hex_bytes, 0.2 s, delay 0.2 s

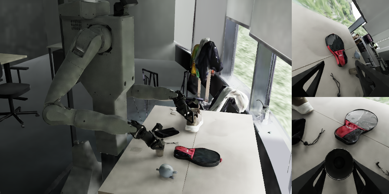R 80 845 1487, 70 67 26, 34 1 -94, 59. L 270 749 1651, 29 43 -86, -56 -65 -51, 84. Base. Camera 910, 0 34 94, 100 0 0

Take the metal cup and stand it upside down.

92B7BC7668087E380D82085281B7F87D885779011A800800800
